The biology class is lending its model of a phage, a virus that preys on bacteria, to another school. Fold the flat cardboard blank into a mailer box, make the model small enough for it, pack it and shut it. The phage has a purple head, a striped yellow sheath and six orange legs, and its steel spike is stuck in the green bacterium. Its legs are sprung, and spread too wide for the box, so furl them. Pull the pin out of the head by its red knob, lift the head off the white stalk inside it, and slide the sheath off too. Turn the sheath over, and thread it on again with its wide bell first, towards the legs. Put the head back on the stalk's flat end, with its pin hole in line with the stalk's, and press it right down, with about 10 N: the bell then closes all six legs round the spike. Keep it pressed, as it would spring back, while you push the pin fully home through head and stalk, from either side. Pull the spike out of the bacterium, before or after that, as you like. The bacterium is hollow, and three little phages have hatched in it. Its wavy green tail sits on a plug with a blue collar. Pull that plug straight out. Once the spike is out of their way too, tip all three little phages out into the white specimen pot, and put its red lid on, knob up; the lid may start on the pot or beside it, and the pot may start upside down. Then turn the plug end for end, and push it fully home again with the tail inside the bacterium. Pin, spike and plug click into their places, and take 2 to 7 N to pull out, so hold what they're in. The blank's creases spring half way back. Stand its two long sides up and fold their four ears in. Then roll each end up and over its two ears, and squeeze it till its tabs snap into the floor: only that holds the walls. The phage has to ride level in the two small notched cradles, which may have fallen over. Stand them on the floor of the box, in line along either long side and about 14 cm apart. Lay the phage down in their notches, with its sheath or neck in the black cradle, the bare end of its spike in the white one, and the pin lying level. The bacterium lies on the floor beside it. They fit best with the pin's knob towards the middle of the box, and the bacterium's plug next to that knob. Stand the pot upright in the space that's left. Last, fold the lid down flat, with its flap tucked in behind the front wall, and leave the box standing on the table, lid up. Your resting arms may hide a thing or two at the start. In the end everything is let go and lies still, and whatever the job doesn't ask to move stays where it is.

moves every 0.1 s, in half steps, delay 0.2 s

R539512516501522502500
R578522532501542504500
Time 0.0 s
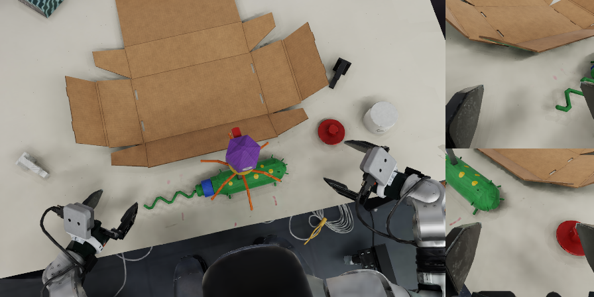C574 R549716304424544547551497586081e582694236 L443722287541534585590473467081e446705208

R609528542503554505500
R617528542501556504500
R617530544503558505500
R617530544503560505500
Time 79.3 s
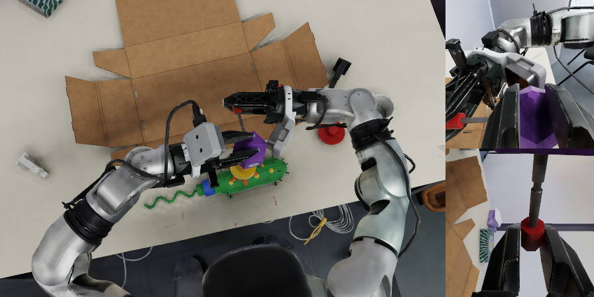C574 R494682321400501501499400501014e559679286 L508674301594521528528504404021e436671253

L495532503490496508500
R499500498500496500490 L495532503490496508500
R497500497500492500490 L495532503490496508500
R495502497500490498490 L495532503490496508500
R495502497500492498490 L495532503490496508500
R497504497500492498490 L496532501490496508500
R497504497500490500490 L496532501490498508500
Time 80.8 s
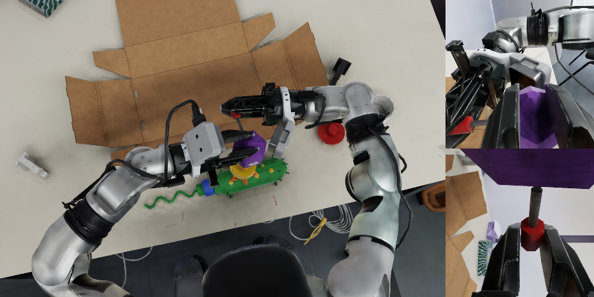C574 R493682318400501492499400501014e556678287 L508674301593521529529504404021e436671253

R506502485 L496532499490498508500
R506502485499504498490 L496532499490498508500
R504502493 L496532499490498508500
R501502494 L494532500490498508500
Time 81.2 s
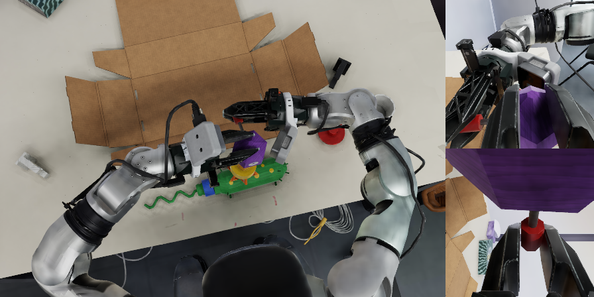C574 R494682316400500494500400501014e561678285 L508674301593521529529504404021e436671253

L494532500490496508500
L494532500490496508500
L493532502490496508500
L493532502488498507500
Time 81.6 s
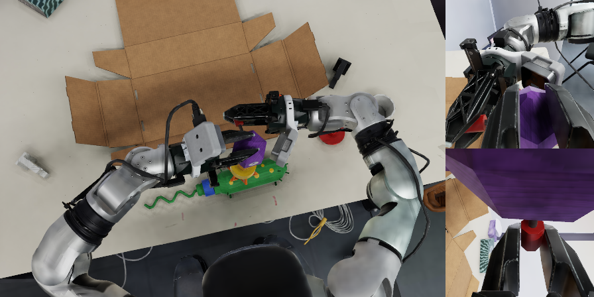C574 R494682315400501495499400501014e563678284 L508674301593521529529504404021e436671253

L493532502488498507500
L496532501488498507500
L496532501490498508500
L496532501490498508500
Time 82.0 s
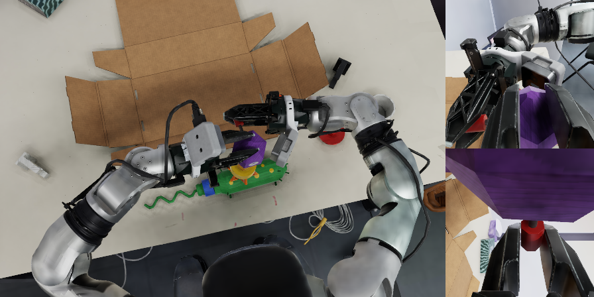C574 R494682315400501495499400502014e563678284 L508674301593521529529504404021e436671253

R503500497 L496532501490498508500
R505500489 L496532501490498508500
R503500488 L496532501490498508500
R503500486 L496532501490498508500
R503500486 L496532501490498508500
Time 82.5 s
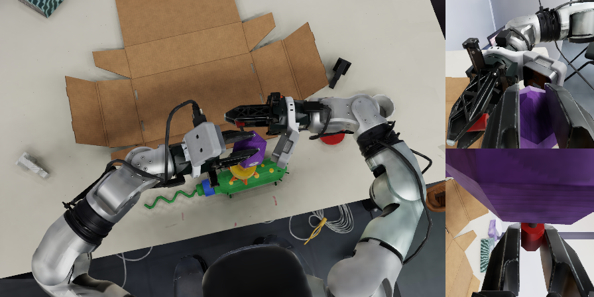C574 R494682314400501495499400502014e564678283 L508674301593521529529504404021e436671253

R503500488 L496532501490496508500
R503500488 L496532501490496508500
R503500486 L494532500490496508500
R503500488 L493532502490496508500
